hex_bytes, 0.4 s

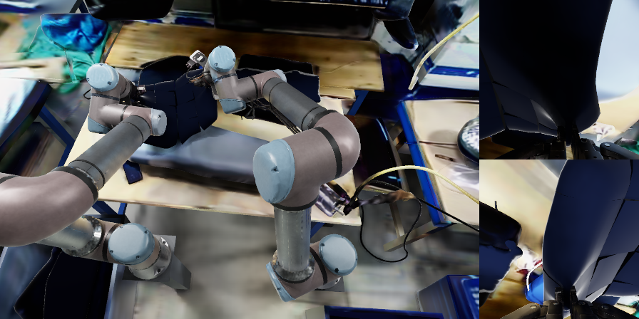R -116 793 820, -25 82 51, -94 -7 -34, 9. L -393 789 749, -8 82 57, -97 7 -24, 9. Camera 1041, 2 86 51, 100 -2 0

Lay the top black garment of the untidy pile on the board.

8B189F78F7F87FB7DDFF48BF87C76E7F77F97EBFED
